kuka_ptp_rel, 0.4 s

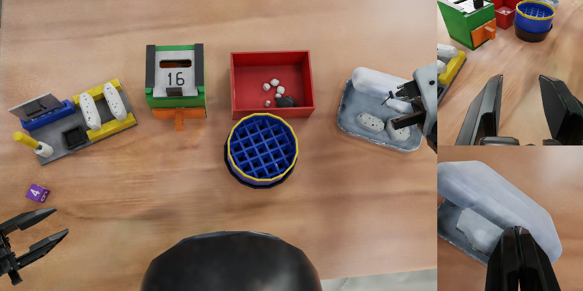R joints -24 -87 3 -11 78 56 -3, 313 -310 132, 65 -8 -75, 19 -94 27, 0. L joints 46 62 44 -8 -60 -6 -79, 147 247 151, 48 -81 -34, -85 -53 7, 32. Camera 113 16 689, 25 -1 -97, -4 -100 0

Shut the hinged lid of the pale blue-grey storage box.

R: PTP_REL {A1 12.72, A2 1.32, A3 -1.94, A4 -6.80, A5 -1.07, A6 -4.96, A7 -1.35}
L: GRIP(31.1)
